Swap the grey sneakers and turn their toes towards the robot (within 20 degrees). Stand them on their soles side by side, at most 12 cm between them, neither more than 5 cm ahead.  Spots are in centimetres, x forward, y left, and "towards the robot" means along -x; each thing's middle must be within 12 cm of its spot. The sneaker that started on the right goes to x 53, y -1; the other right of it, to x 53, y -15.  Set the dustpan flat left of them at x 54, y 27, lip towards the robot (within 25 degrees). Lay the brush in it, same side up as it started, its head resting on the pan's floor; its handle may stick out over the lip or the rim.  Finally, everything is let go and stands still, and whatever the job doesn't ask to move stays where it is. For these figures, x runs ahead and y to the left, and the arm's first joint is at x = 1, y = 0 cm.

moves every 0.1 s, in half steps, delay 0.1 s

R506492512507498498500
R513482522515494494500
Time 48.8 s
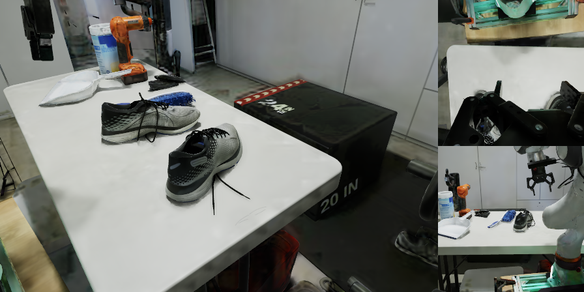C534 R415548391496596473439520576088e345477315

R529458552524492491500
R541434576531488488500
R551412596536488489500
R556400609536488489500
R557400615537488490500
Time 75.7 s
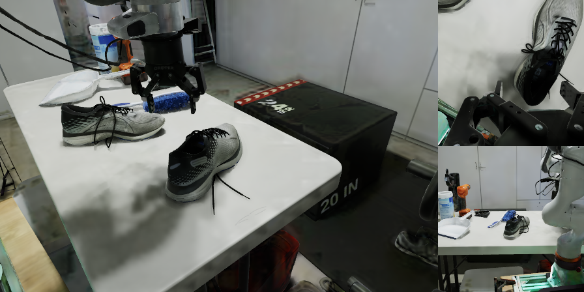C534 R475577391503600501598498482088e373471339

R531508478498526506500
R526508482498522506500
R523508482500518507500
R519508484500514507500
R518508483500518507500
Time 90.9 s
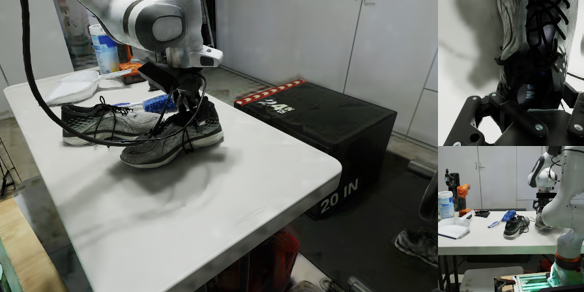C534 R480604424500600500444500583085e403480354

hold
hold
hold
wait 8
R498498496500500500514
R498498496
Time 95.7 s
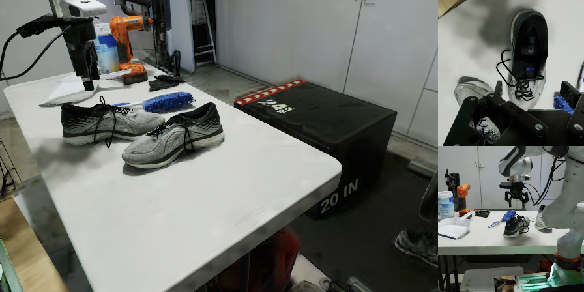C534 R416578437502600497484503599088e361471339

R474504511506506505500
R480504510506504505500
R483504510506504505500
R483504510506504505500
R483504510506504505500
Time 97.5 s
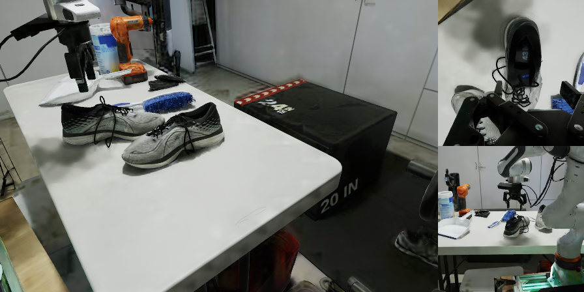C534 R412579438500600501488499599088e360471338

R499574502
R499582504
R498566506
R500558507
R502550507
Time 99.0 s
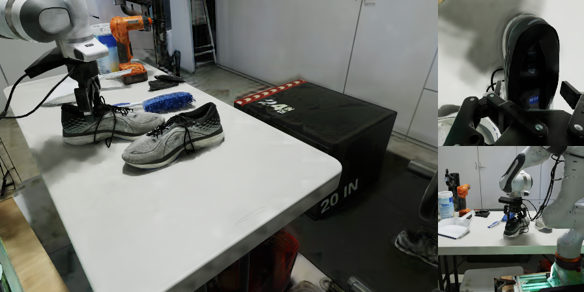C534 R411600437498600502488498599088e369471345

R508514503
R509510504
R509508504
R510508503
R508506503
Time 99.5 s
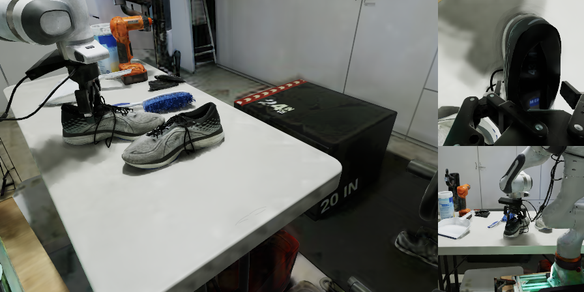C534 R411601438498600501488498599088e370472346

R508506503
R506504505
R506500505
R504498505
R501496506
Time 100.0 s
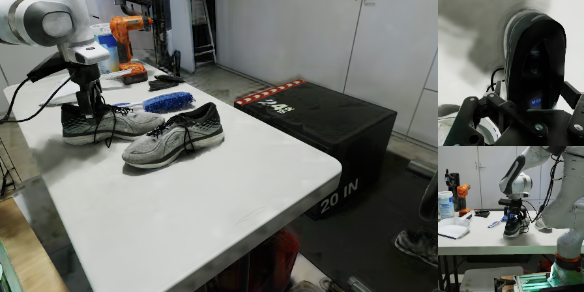C534 R412602437500600500488500599088e371472347

R499496504
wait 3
R498500496
R498500496
R498500496
R498500496
R498500496
R498500496
hold
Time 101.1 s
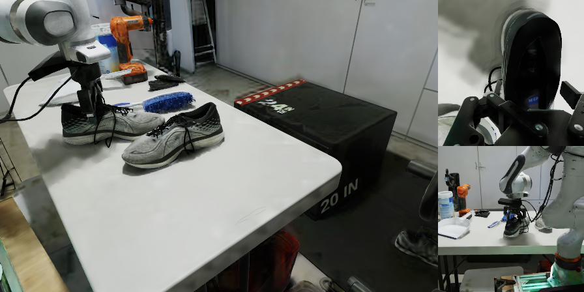C534 R413602438500600500488500599088e371472347

hold
R500500500500500500460
R500500500500500500460
R500500500501500498460
R500500500501500498460
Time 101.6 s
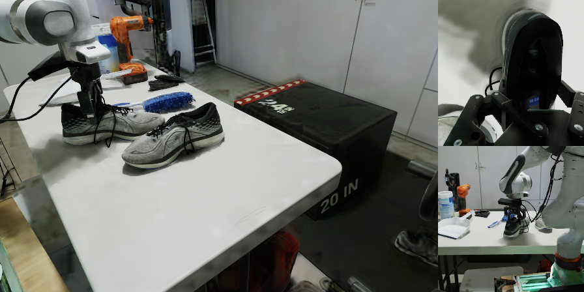C534 R412602438499600500488500599080e371472347

R500486500501500498460
R500472500501500498460
R500434500
R500396500
R500362503
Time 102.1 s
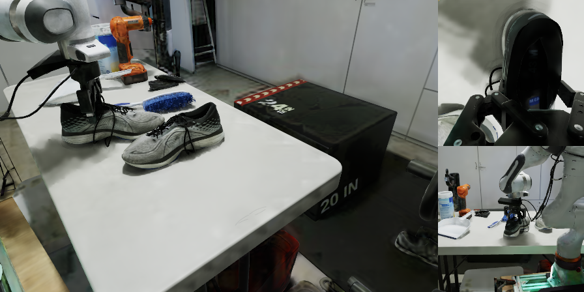C534 R412600437500600498488502599080e370472346

R499346504
R495368504506496502490
R490396503506496502490
R488438503506496505490
R488466506506496505490
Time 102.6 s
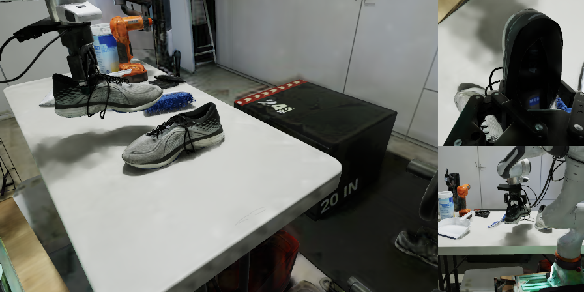C534 R414579437502600497489503599080e361471339

R488482506505496506490
R490486507505496506490
R490484507507496508490
R491484508508496506490
R492484507506496505490
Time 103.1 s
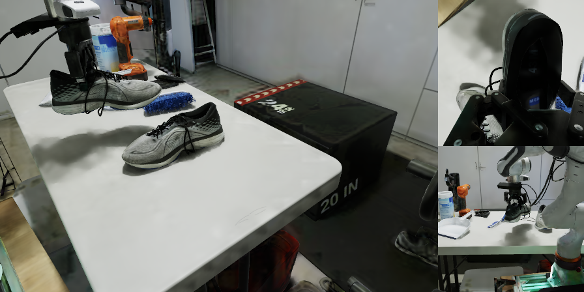C534 R413577437501600498489502599080e360471338

R496488505
R496492502
R497496500
hold
hold
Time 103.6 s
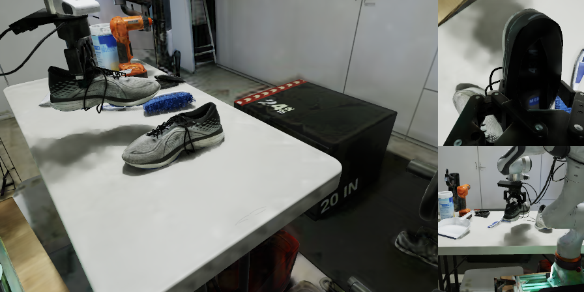C534 R412575438500600500487500599080e359471337

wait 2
R509488494500514500490
R516476492500526500490
R536470482498542499490
R554468478498552499490
R570478470500558497490
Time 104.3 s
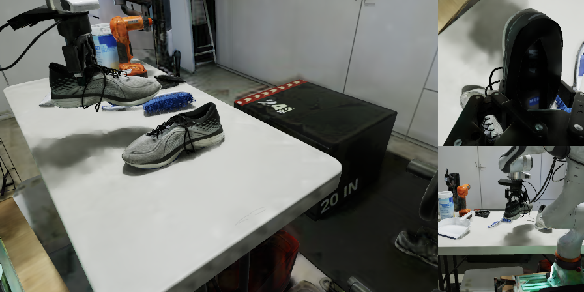C534 R415573436499600500498500600080e359471336

R580488467498560499490
R582496464498560499490
R582500464498560499490
R582500464498560499490
R582502467498562499490
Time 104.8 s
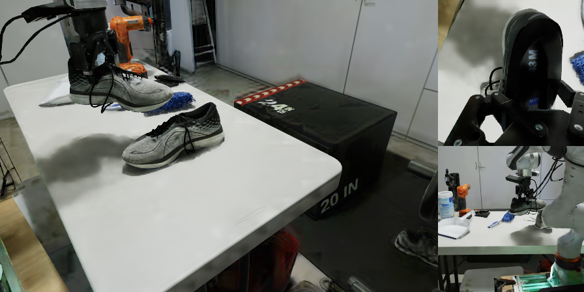C534 R428570430499600501533499594080e359472337

R584502468497562498490
R586504469496560499490
R587504470496560499490
R591506468496560499490
R594508468494560498490
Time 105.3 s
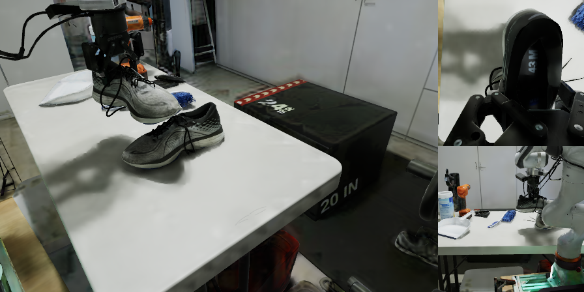C534 R441570423499600503565499576080e361471338

R595508466494560498490
R594508468494558498490
R594508468494558498490
R596508469494560498490
R596508469494560498490
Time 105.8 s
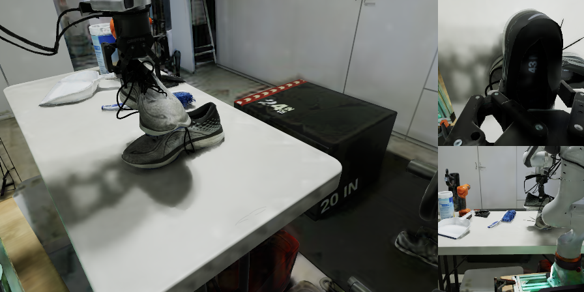C534 R456570416499600502588500547080e367471341

R596508469494560498490
R597508467496558499490
R597508467496558499490
R597508467496560499490
R595510466494560498490
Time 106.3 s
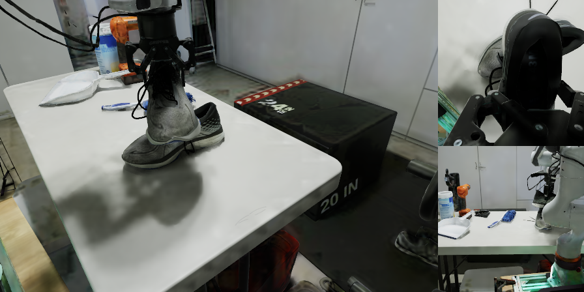C534 R470569409499600503599500513080e374471342

R594510468493560500490
R594510468494558501490
R594510468494558501490
R595510466494558501490
R595510466494560501490
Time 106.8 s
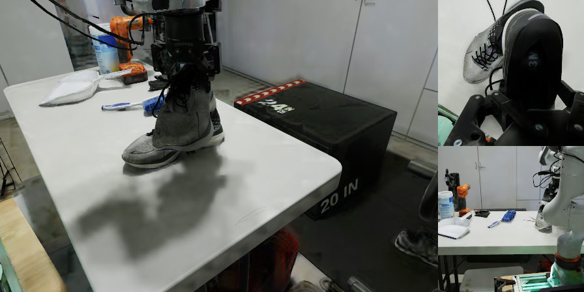C534 R485569402500600502597500477080e384472343

R595514466494560501490
R594518468494560501490
R584538471494558501490
R575554476496558502490
R555578486496546502490
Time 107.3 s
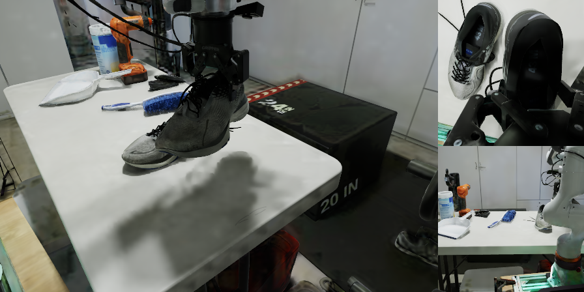C534 R499571395500600502582501443080e394474343

R542594494496532499490
R533602502496520495490
R526600505496512495490
R518586503496506495490
R513574502496504495490
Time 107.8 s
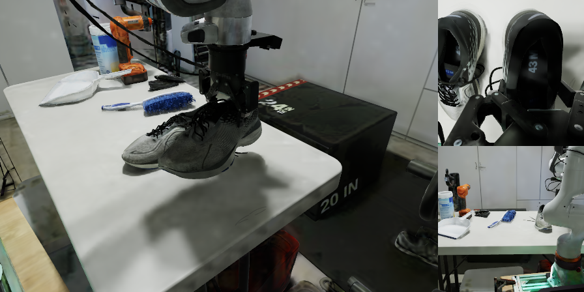C534 R503585394497600501572503431080e403477344

R510562503498504493490
R509552502498502493490
R509548502498502493490
R506542502498502493490e508508519
R508538503496502492490e506506519
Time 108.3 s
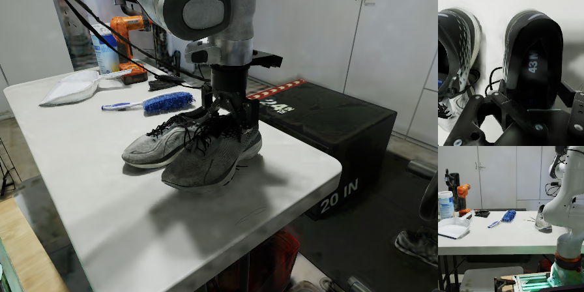C534 R504593394497600502571503430080e407479345

R505538506498502493490
R503536510
R502538507
R504534505
R504530505
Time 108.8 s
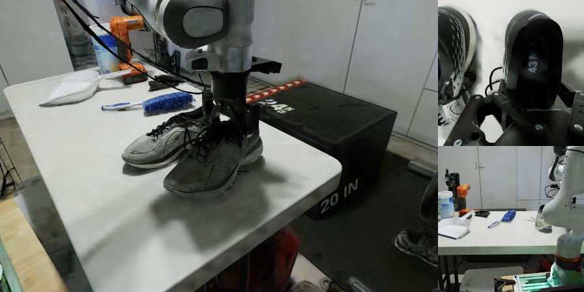C534 R505597393498600500572501430080e407480347

R502524507
R502520507
R502520507
R501518506
R500512503
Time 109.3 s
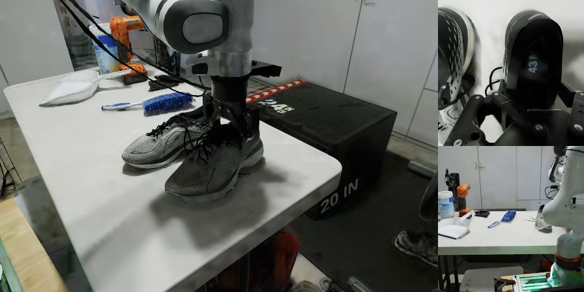C534 R505599394500600501571501430080e408480347

R500506500
hold
R502498497
R502496497
R502496497
hold
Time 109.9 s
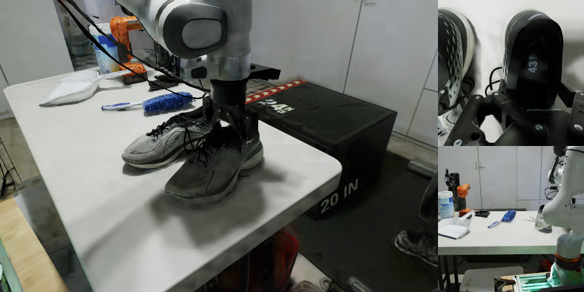C534 R505600394500600501571500429080e408481347

hold
hold
hold
hold
R500496500500500500514
R500496500500500500509
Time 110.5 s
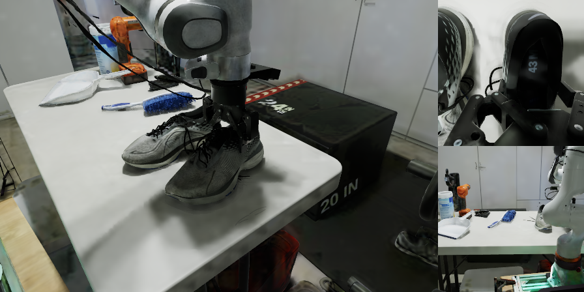C534 R505600394500600500571500429080e408481347

R500496500500500500509
hold
R496490499
R496480499
R494448498
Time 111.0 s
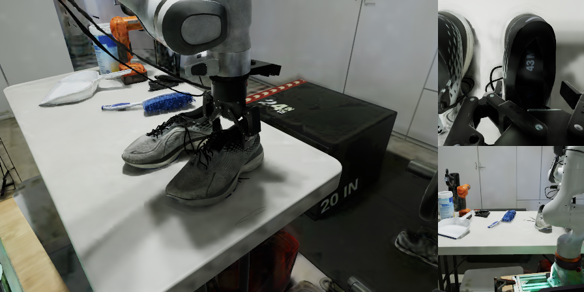C534 R506598394502600501571499429089e407480347

R491418498
R481420508499484504500
R471436518499470504500
R454468538498454506461
R441492556500448507461
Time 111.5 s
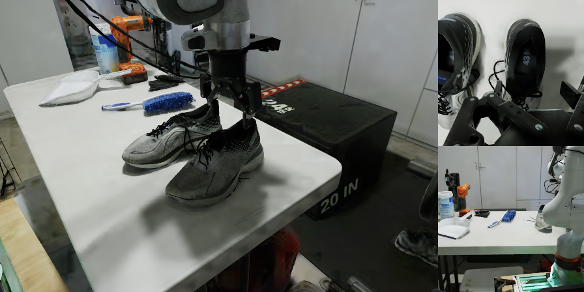C534 R505585395503600500576498435087e402477346

R432506564500444507465
R428512566500442507475
R423512563498442506485
R420510560499442504500
R421508559499442504500
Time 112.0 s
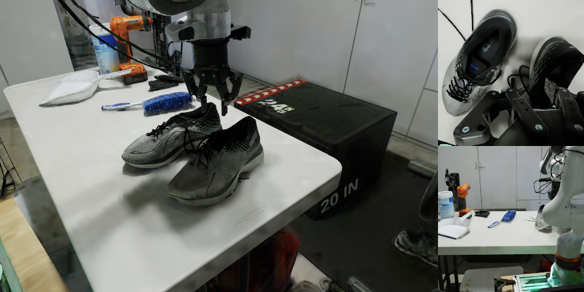C534 R495584409502600500593498463049e399477348

R422508557499442504500
R424508555499442504500
R425510557498442503500
R425510557498440503500
R427510558498440503500
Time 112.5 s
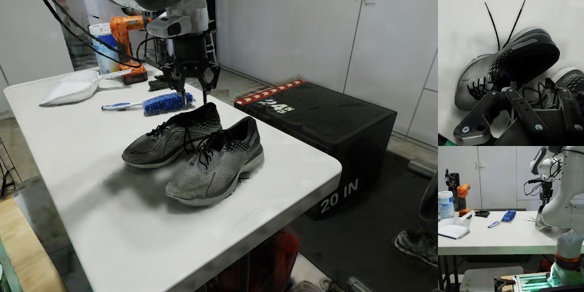C534 R483584422501600501600499497049e396476350

R428510556498440503500
R429510555498442503500
R429510555498442503500
R431510556498442503500
R431510556498442503500
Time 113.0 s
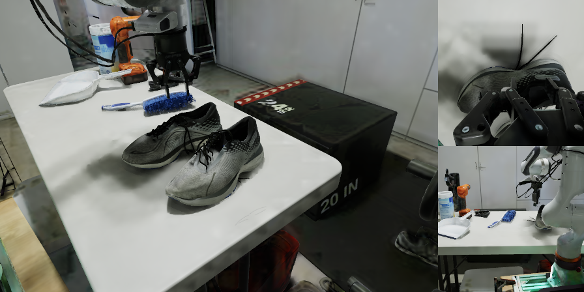C534 R471584436501600501595498531049e394476352

R432510557498440503500
R435510561498440503500
R438512563498440503500
R440512567499442504500
R442512571499442504500e510514533
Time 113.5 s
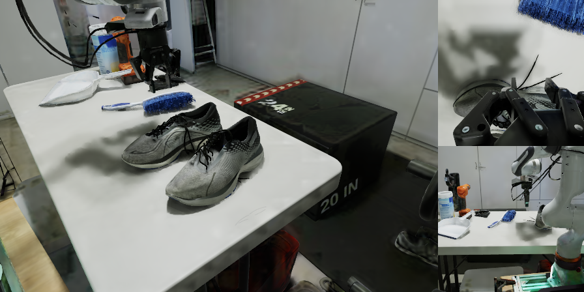C534 R458584447502600500578498562049e392476355

R442514574498442506500e514516538
R444514575498440506500
R444514575496440505500
R446516572496442505500
R446516572495442506500
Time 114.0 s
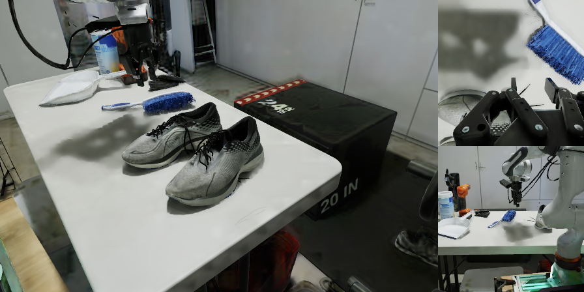C534 R446583460503600502552497585049e391477359

R443516572495442506500
R443514572495442506500
R447514568495446506500
R460514553495456506500
R468516546495462506500
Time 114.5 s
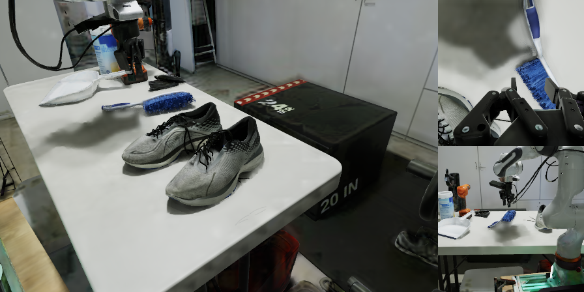C534 R435583473503600502522497598049e393480364

R474516538494466505500
R476518535494468505500
R477518530495472506500
R480516527495476506500
R487514518495482506500
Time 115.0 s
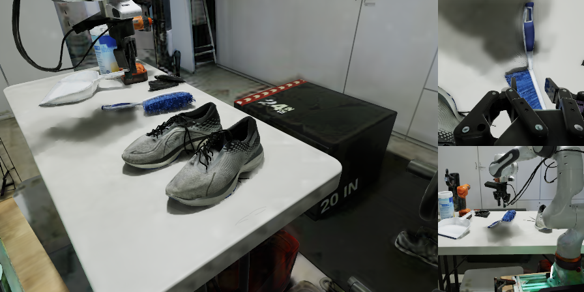C534 R430584479502600502504498600049e394482368

R489518514495482506500
R489520514496480505500
R488524516496476505500
R485526516496474505500
R489522514496480505500
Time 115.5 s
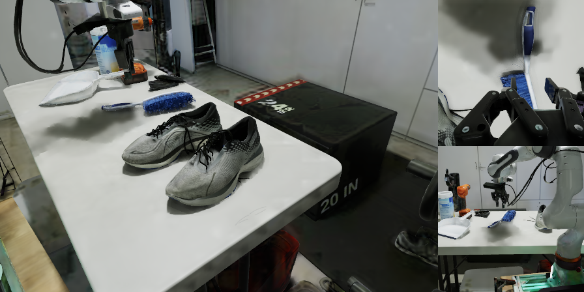C534 R428585481502600501495499600049e395483370

R493520512496486505500
R494516511496490505500
R496514509498492506500
R497512508498494506500
R495512506498494506500
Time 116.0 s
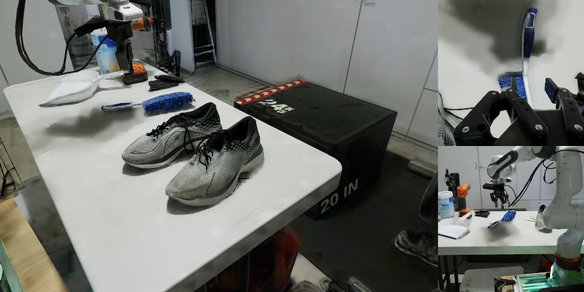C534 R428587482502600501490499599049e396484371

R496510505496494505500
R496508502
R499504502
hold
hold
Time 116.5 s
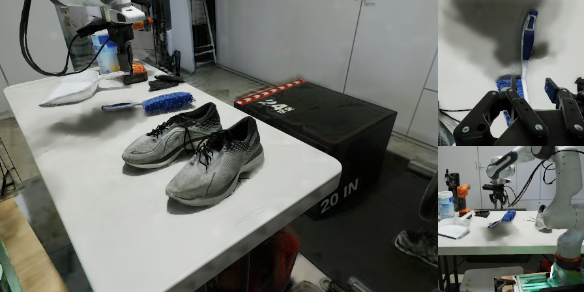C534 R427588483500600500487500599049e398485372

R500496497
R500498497
hold
R501498496
R501500496
R501500496
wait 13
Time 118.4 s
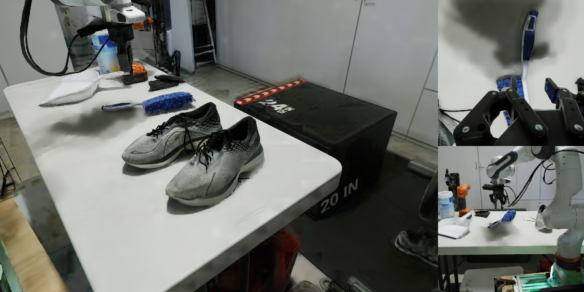C534 R427588482500600499487501599049e398486372

hold
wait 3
R504510505502502501500
R506520509
R507544510503504500500
R506568512
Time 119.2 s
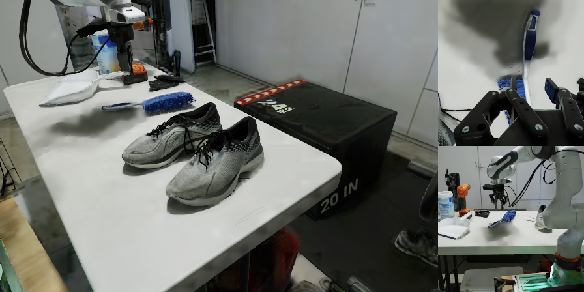C534 R427589481500600499487501599049e398486372

R505592514
R504604515
R504600515
R504590518
R503574520
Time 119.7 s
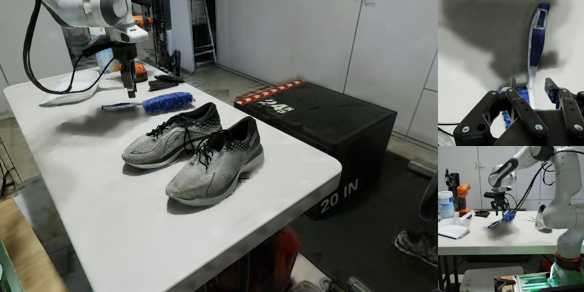C534 R428603481500600499487501599049e401489375

R500562520
R500546520
R498534519
R501524518
R501518518
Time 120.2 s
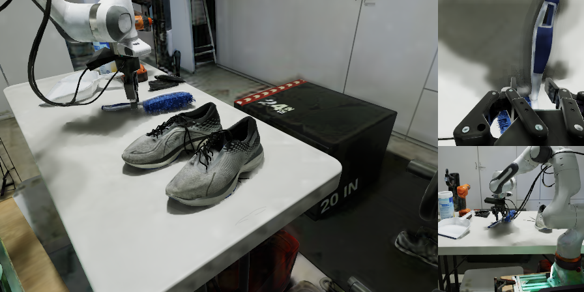C534 R428611481499600499488501599049e404492377

R502514517501504498460
R501516518501504498460
R500514517501502498460
R500514517501502498464
R502510517503502500475
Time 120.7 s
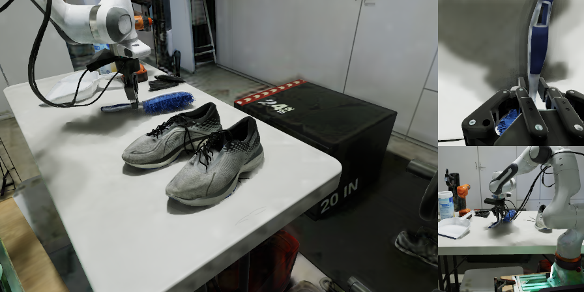C534 R428612481500600499488501599020e404492378

R504510515503502500484
R505488514503502500487
R502468511500502500488
R501444508500500500488
R499422504
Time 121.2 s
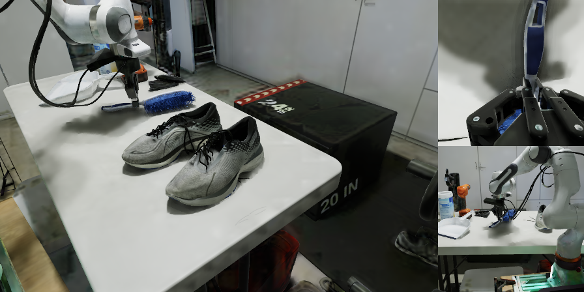C534 R428611483501600501489499599012e403492378

R495432496
R492446491
R487464488496500505490
R485476486495500506490
R485480486495500506490
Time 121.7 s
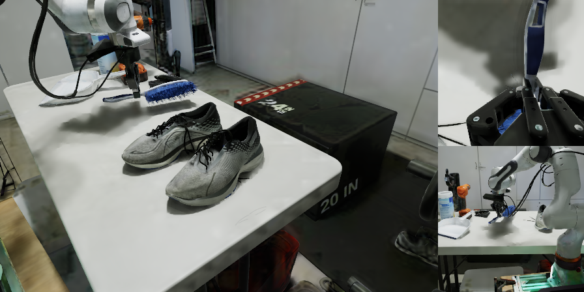C534 R430604485503600502489498599012e402490377

R484480488497500508490
R487480490498500506490
R493484492
R498490493
R501498496
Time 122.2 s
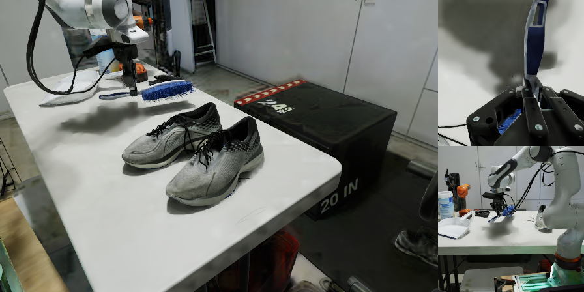C534 R428602484500600500490500599012e401490376

R502502497
R502506497
R501506498
R498506499
R497506500
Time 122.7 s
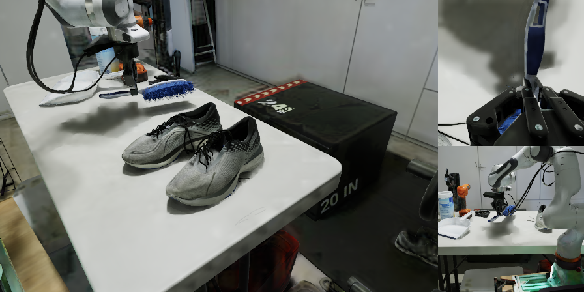C534 R428601483500600500489500599011e401489376

R497506500
R499504502
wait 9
R491484506501494498490
R482470507501490498490
R459444512501484498490
